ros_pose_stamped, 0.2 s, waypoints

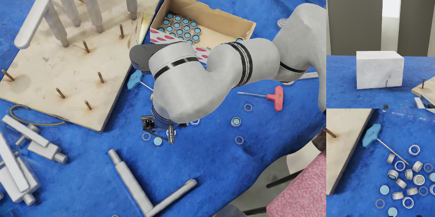R 362 -112 102, 14 -5 -99, -64 -77 -5, 36. L 425 333 203, 93 -25 -27, -25 -97 4, 63. Camera 216 35 742, 26 -26 -93, -71 -70 0
right_pose: {position: {x: 0.3616, y: -0.1120, z: 0.1015}, orientation: {x: 0.936, y: -0.342, z: 0.076, w: 0.000}}
right_gripper: {position: 0.0358}
left_pose: {position: {x: 0.4248, y: 0.3333, z: 0.2033}, orientation: {x: 0.791, y: -0.090, z: 0.598, w: 0.093}}
left_gripper: {position: 0.0628}

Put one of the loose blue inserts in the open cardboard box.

right_pose: {position: {x: 0.3580, y: -0.0974, z: 0.0936}, orientation: {x: 0.918, y: -0.391, z: 0.058, w: 0.008}}
right_gripper: {position: 0.0351}
